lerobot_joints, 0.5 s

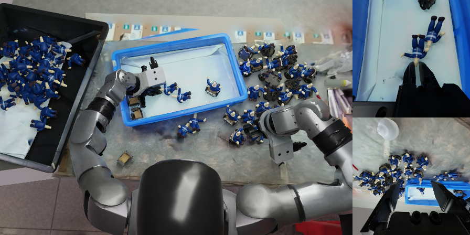R joints -75 -91 61 -19 -41 -66 38, 225 -190 133, 23 9 -97, -35 94 1, 63. L joints -61 38 -55 43 -22 11 -53, 363 77 19, 20 -58 -79, -97 -22 -8, 9. Camera -13 6 899, 31 2 -95, 4 -100 0
{"right_j1.pos": -74.8, "right_j2.pos": -91.3, "right_j3.pos": 61.2, "right_j4.pos": -18.8, "right_j5.pos": -41.0, "right_j6.pos": -65.7, "right_j7.pos": 37.6, "right_grip.pos": 77, "left_j1.pos": -61.1, "left_j2.pos": 38.0, "left_j3.pos": -55.2, "left_j4.pos": 42.5, "left_j5.pos": -21.6, "left_j6.pos": 10.5, "left_j7.pos": -53.2, "left_grip.pos": 10}

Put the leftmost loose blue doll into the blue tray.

{"right_j1.pos": -74.8, "right_j2.pos": -91.3, "right_j3.pos": 61.2, "right_j4.pos": -18.8, "right_j5.pos": -41.0, "right_j6.pos": -65.7, "right_j7.pos": 37.6, "right_grip.pos": 78, "left_j1.pos": -61.4, "left_j2.pos": 37.8, "left_j3.pos": -55.2, "left_j4.pos": 43.1, "left_j5.pos": -21.6, "left_j6.pos": 10.0, "left_j7.pos": -53.5, "left_grip.pos": 30}
